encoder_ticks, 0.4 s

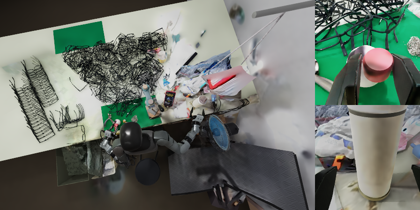R joints 27 -34 -37 16 54 -13 31, 143 -477 117, 91 -38 -17, -39 -92 -2, 81. L joints 30 7 42 -24 -19 -1 -74, 137 210 79, 80 -53 -27, -55 -83 1, 29. Camera 77 -130 1133, 16 -3 -99, -18 -98 0
2351,1657,1625,2225,2664,1905,2397,81,2387,2130,2522,1777,1829,2035,1201,29

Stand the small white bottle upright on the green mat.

2351,1657,1625,2225,2664,1905,2397,82,2373,2142,2485,1864,1851,1958,1212,0
